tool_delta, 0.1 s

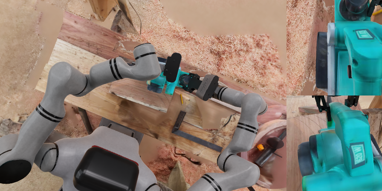R 204 787 3, -52 82 25, 45 1 89, 45. L 34 744 49, 8 100 -2, -24 0 -97, 34. Camera 920, 0 100 -9, 100 0 0

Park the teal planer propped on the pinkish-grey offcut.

R515501497498501501455 L490500488500500500466
